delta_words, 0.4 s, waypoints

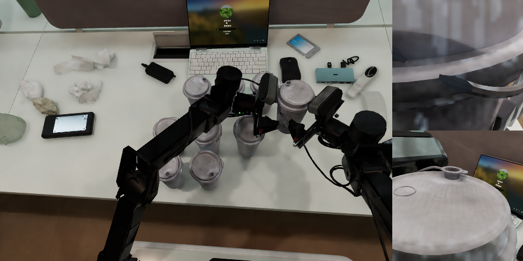R 170 681 409, -68 11 73, 73 2 68, 75. L 161 716 410, 97 15 -21, -20 -4 -98, 68. Camera 930, -10 88 46, 99 11 0

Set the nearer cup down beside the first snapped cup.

R up 2 away 2 tipaway 1 close 19 L down 1 away 1 tipaway 0 close 18
